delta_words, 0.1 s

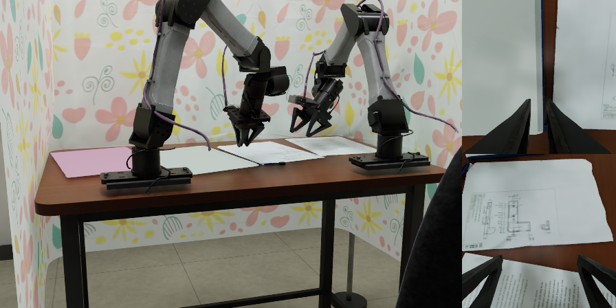R 222 244 1549, -60 76 -27, -41 0 91, 90. L 34 242 1343, -17 94 31, 87 0 50, 18. Camera 299, 0 20 98, 100 0 0

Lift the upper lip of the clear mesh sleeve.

R left 9 near 8 tipnear 2 ccw 3 tipleft 2 L right 4 down 7 away 2 ccw 1 tipleft 1 close 1
